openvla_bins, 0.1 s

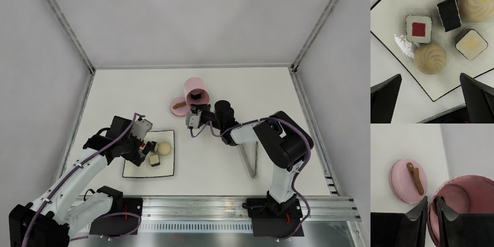R 30 -71 893, -83 -35 44, 13 -88 -46, 11. L -205 117 811, 21 11 97, 83 50 -24, 85. Camera 846, -3 -50 -87

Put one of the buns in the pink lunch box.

128 128 128 128 128 128 0 127 130 129 127 129 129 253
